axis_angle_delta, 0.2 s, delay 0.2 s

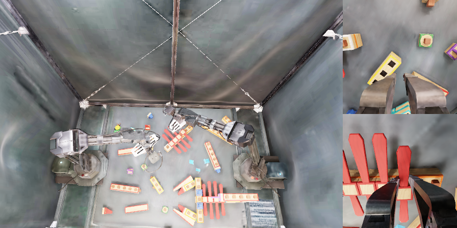R 241 -49 69, 0 1 -100, 70 -72 -1, 12. L 88 137 108, -4 -3 -100, -64 77 0, 11. Camera -220 17 1235, 43 -1 -90, 2 -100 2

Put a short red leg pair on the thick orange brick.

right position: -0.1 -0.1 -0.5; rotation: -0.85 0.52 0.03 0.5; gripper: 0.0
left gripper: 1.1
